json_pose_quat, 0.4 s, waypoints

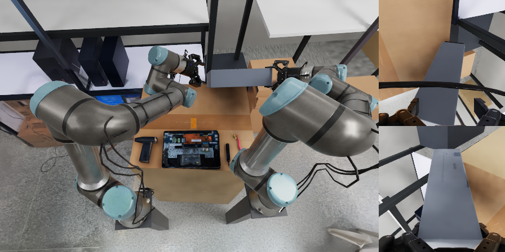R 539 -373 229, 49 69 -53, -76 4 -64, 87. L 575 -73 243, 27 -68 -69, 91 -6 42, 88. Camera -143 40 1021, 48 -2 -88, -7 -100 -2
{"right": {"position": [0.539, -0.373, 0.229], "rotation": [0.483, -0.691, 0.537, 0.022], "gripper": 0.087}, "left": {"position": [0.575, -0.073, 0.243], "rotation": [0.380, 0.719, 0.571, -0.113], "gripper": 0.088}}

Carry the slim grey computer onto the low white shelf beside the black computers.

{"right": {"position": [0.561, -0.374, 0.243], "rotation": [0.461, -0.690, 0.557, 0.051], "gripper": 0.066}, "left": {"position": [0.577, -0.079, 0.264], "rotation": [0.404, 0.717, 0.557, -0.108]}}
